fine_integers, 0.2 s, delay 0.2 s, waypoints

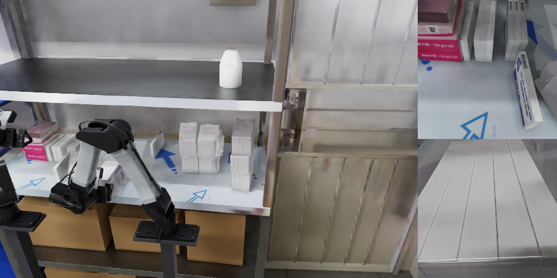R 185 19 45, 96 0 -27, 0 -100 0, 70. L 189 325 230, 83 1 -55, 2 -100 2, 98. Camera -750 -506 783, 88 10 -47, 11 -99 0
18515,1918,4541,-24985,7,-19025,6956,18861,32508,22973,27659,471,14822,9820

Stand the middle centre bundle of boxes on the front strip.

16518,2604,7331,-25011,-9,-19184,9630,18869,32512,22988,27656,468,14831,9820
